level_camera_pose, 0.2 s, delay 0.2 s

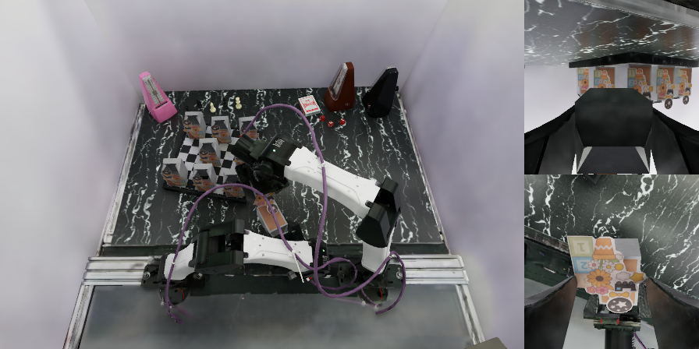R -24 767 358, -19 95 24, 91 9 40, 72. L 13 875 287, -31 71 63, -89 1 -45, 62. Camera 956, -3 88 48, 100 3 0
R494692340481595524591509540072 L503719322469571563411501455062

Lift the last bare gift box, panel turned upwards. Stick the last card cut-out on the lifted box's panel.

R491696340484596525592505538069 L503719322468571563411500455058
